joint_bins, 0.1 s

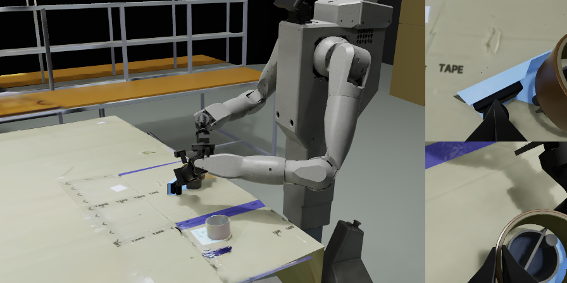R joints -3 -43 27 110 -4 -33 52, 454 -105 96, 17 68 -72, 97 -25 -1, 6. L joints 20 19 -38 -84 -1 27 48, 580 -61 65, 21 -76 -61, -96 -27 0, 0. Camera 1029 1651 879, -31 -89 -34, -94 33 0

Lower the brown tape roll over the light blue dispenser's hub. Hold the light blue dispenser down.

128 128 128 127 128 129 128 0 128 128 128 128 128 128 128 0
